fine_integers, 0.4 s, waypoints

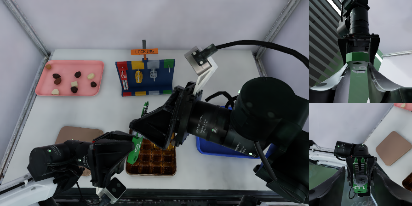R 170 -1 428, 43 89 -15, 61 -41 -67, 40. L 130 21 379, -21 -91 35, 61 -41 -68, 26. Camera 27 -23 737, 49 1 -87, 1 -100 0
17030,-125,42816,-17856,-3354,-9225,3976,12970,2094,37891,7478,13870,-22000,2555

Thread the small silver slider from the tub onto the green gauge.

15904,-75,41829,-18555,-4320,-7789,4004,12966,2093,37890,7505,13875,-22003,0
